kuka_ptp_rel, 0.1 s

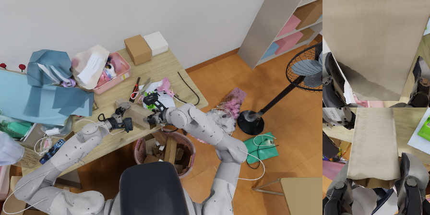R joints -6 -63 33 -100 4 33 78, 426 42 1041, 28 65 -71, 68 -65 -34, 60. L joints 49 -20 -43 -119 79 -19 -8, 492 157 967, 69 -65 -31, -49 -10 -87, 108. Camera 48 -29 1874, 47 1 -89, 3 -100 0

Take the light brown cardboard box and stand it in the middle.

R: GRIP(55.1)
L: PTP_REL {A1 -0.03, A2 0.02, A3 -0.02, A4 -0.02, A5 -0.06, A6 -0.06, A7 -0.02}
L: GRIP(101.9)
